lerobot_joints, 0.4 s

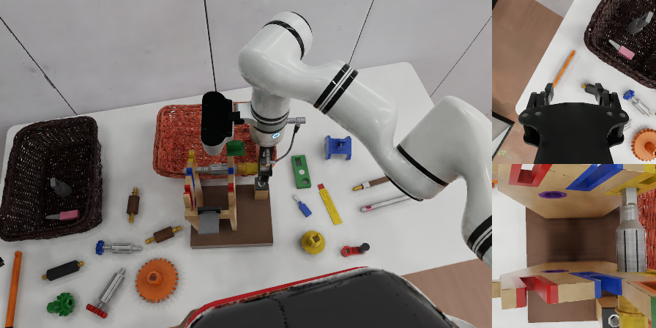R joints 81 110 -97 -45 -133 -100 141, 400 -57 179, 2 2 -100, 99 -16 2, 35. L joints 5 -66 86 102 -61 -75 -39, 302 484 169, 35 11 -93, 48 -88 7, 59. Camera 112 38 792, 44 -10 -89, -21 -98 0
{"right_j1.pos": 81.3, "right_j2.pos": 109.5, "right_j3.pos": -97.5, "right_j4.pos": -44.9, "right_j5.pos": -133.3, "right_j6.pos": -100.5, "right_j7.pos": 141.3, "right_grip.pos": 59, "left_j1.pos": 4.6, "left_j2.pos": -65.9, "left_j3.pos": 86.3, "left_j4.pos": 102.1, "left_j5.pos": -60.5, "left_j6.pos": -74.9, "left_j7.pos": -38.6, "left_grip.pos": 100}

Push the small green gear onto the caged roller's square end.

{"right_j1.pos": 82.7, "right_j2.pos": 109.9, "right_j3.pos": -97.1, "right_j4.pos": -43.4, "right_j5.pos": -133.2, "right_j6.pos": -100.0, "right_j7.pos": 141.3, "right_grip.pos": 0, "left_j1.pos": 4.6, "left_j2.pos": -65.9, "left_j3.pos": 86.3, "left_j4.pos": 102.1, "left_j5.pos": -60.5, "left_j6.pos": -74.9, "left_j7.pos": -38.6, "left_grip.pos": 100}
